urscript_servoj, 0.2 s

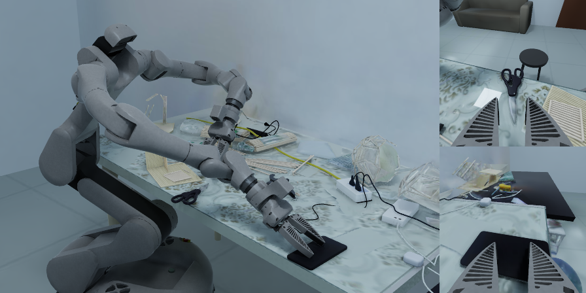R joints 31 -49 -111 -87 111 8 -47, 787 -317 26, 82 -21 -53, -26 -97 -1, 63. L joints 12 73 43 -132 -40 31 -61, 338 17 88, -14 -72 -68, -98 19 -1, 55. Camera 970 -1610 792, -32 88 -34, 94 34 0
servoj([0.5398, -0.8589, -1.9304, -1.5221, 1.9399, 0.1315, -0.8189]) # right
rq_move(120) # right
servoj([0.2134, 1.2684, 0.7505, -2.2964, -0.7021, 0.5466, -1.0653]) # left
rq_move(138) # left

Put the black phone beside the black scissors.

servoj([0.5400, -0.8660, -1.9316, -1.5318, 1.9474, 0.1258, -0.8257]) # right
rq_move(121) # right
rq_move(135) # left
